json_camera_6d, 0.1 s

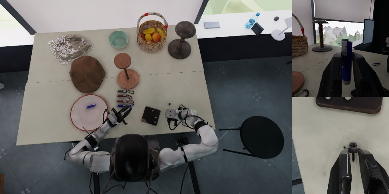R 147 124 960, -49 19 85, 13 -95 29, 12. L -90 61 859, 75 -66 -5, 63 74 -24, 12. Camera 989, 1 -30 -95
{"right": {"position": [0.147, 0.124, 0.960], "rotation": [-0.863, -0.252, -0.438, 0.133, -0.949, 0.285], "gripper": 0.012}, "left": {"position": [-0.090, 0.061, 0.859], "rotation": [-0.197, -0.145, -0.970, 0.630, 0.739, -0.238], "gripper": 0.012}}

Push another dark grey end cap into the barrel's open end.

{"right": {"position": [0.126, 0.116, 0.931], "rotation": [-0.893, 0.016, -0.450, -0.073, -0.991, 0.111], "gripper": 0.000}, "left": {"position": [-0.090, 0.061, 0.859], "rotation": [-0.195, -0.146, -0.970, 0.630, 0.739, -0.238], "gripper": 0.000}}
